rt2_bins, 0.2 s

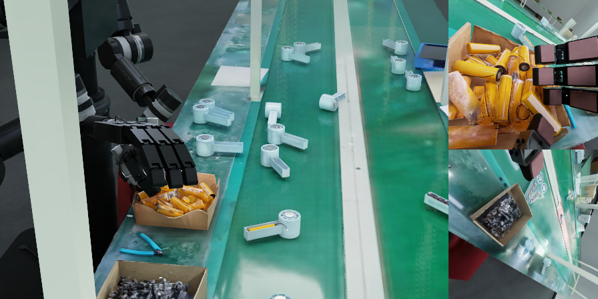R 342 -490 266, 93 -2 -36, -2 -100 0, 117, tips -37 84 167, 68 210 227, 66 239 203, 64 257 170. L 244 -181 79, -34 -68 -65, -80 57 -18, 16, tips -19 -100 155, -28 -127 145, -41 -131 109, -40 -150 84. Camera 656 -1761 949, -12 90 -42, 99 13 0

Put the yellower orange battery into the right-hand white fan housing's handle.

0 128 128 128 128 128 128 0 128 128 128 128 128 128 128 128 128 128 128 128 128 128 131 128 128 128 223 128 128 128 128 128 128 128 128 128 128 128 128
